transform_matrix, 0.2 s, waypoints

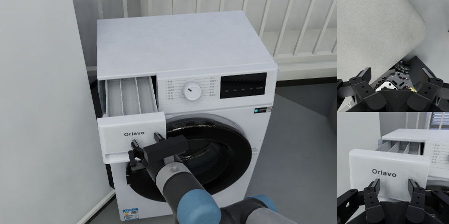R 550 -391 369, 85 -43 -30, -45 -89 0, 50. L 329 250 303, -3 1 -100, -65 -76 2, 85. Camera 172 8 1021, 44 -56 -70, -78 -62 1
right matrix: 0.269 -0.454 0.849 0.550 -0.139 -0.891 -0.432 -0.391 0.953 -0.002 -0.302 0.369; gripper: 0.050
left matrix: 0.757 -0.653 -0.034 0.329 -0.653 -0.757 0.009 0.250 -0.032 0.015 -0.999 0.303; gripper: 0.085

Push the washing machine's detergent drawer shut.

right matrix: 0.268 -0.455 0.849 0.592 -0.138 -0.890 -0.434 -0.430 0.953 -0.001 -0.301 0.369
left matrix: 0.757 -0.653 -0.034 0.329 -0.653 -0.757 0.010 0.250 -0.032 0.015 -0.999 0.303
